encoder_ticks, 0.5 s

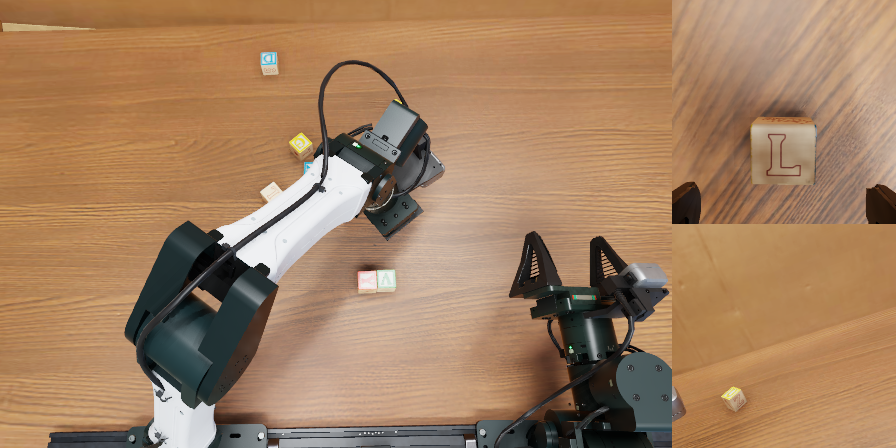R joints -1 2 2 -1 -3 20, 244 -244 196, 100 3 -1, 3 -94 -33, 97. L joints -37 118 86 -40 5 18, 356 -42 59, 19 -27 -94, -83 -56 -1, 65. Camera 68 36 788, 33 1 -94, -1 -100 -2
2039,2073,2067,2042,2011,2277,97,1627,3390,3032,1591,2109,2251,65

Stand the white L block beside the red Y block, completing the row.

2039,2073,2067,2042,2011,2277,97,1618,3464,3029,1649,2105,2238,66
